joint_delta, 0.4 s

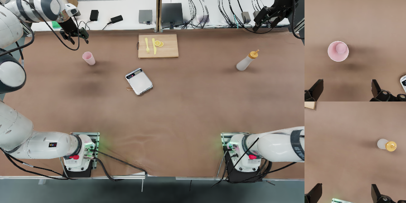R joints 13 -5 -7 -97 -1 87 -8, 504 -478 446, -8 -1 -100, 25 -97 -1, 85. L joints 0 19 -1 -97 -2 112 -3, 630 506 246, -5 -3 -100, 4 -100 3, 85. Camera -17 32 929, 33 2 -94, 0 -100 -2

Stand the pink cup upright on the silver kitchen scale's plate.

L511581509523510582518500
